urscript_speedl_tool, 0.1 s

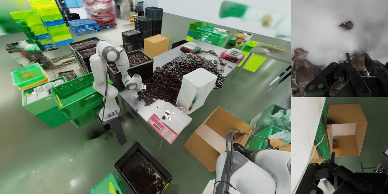R 491 595 138, 37 88 31, -60 -2 80, 87. L -81 979 859, 1 100 1, -69 0 72, 32. Camera 994, 0 74 67, 100 0 0

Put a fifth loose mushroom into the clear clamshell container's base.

speedl(in_tool([0.000, 0.000, 0.000, 0.00, 0.00, 0.00]), a=5) # right
rq_move(1) # right
speedl(in_tool([-0.002, 0.003, -0.023, 0.00, 0.00, 0.00]), a=5) # left
rq_move(161) # left
